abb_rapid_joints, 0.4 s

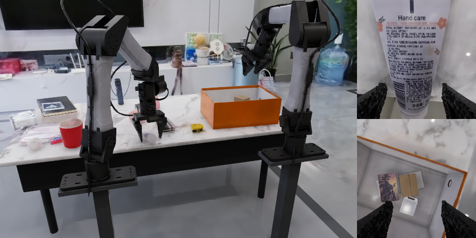R joints -6 90 85 -63 -9 -20, 361 -320 196, 39 12 -91, 27 -96 -2, 61. L joints -38 100 60 -54 4 -46, 208 135 18, -11 -1 -99, 14 -99 0, 69. Camera -694 234 456, 90 -20 -38, -22 -97 -1
T_ROB_R: MoveAbsJ [-6.4,89.5,85.0,-62.7,-9.5,-19.9], vmax, fine, tool0;
T_ROB_R: g_MoveTo 60.8;
T_ROB_L: MoveAbsJ [-37.5,100.2,59.5,-53.7,4.2,-45.9], vmax, fine, tool0;
T_ROB_L: g_MoveTo 69.2;

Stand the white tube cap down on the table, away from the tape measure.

T_ROB_R: g_MoveTo 61.0;
T_ROB_L: MoveAbsJ [-37.0,99.5,59.9,-53.5,3.5,-44.9], vmax, fine, tool0;
T_ROB_L: g_MoveTo 70.3;
